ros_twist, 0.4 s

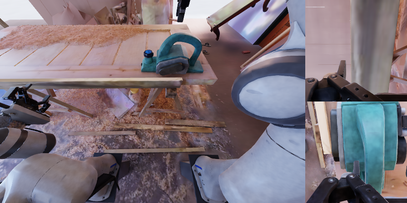R 527 -83 1049, 2 0 -100, 100 -6 2, 62. L 358 629 801, 100 7 -3, -3 0 -100, 87. Camera 67 14 1158, 53 2 -85, 2 -100 -1

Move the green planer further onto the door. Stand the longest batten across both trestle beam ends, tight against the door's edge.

right_twist: {linear: {x: 0.000, y: 0.000, z: 0.000}, angular: {x: 0.00, y: 0.00, z: 0.00}}
right_gripper: {position: 0.062}
left_twist: {linear: {x: 0.002, y: 0.000, z: 0.001}, angular: {x: 0.00, y: 0.00, z: 0.00}}
left_gripper: {position: 0.088}
